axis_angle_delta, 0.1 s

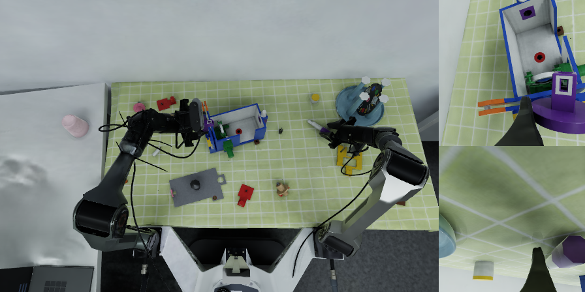R 392 -355 22, 44 50 -74, -76 65 -1, 40. L 351 98 206, 29 -58 -76, -95 -9 -30, 55. Camera -4 -1 999, 33 5 -94, 0 -100 -6

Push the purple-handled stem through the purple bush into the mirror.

right position: -0.1 0.1 -0.1; rotation: -0.84 -0.49 0.25 0.2; gripper: 4.1
left position: 0.0 0.0 0.0; gripper: 4.3
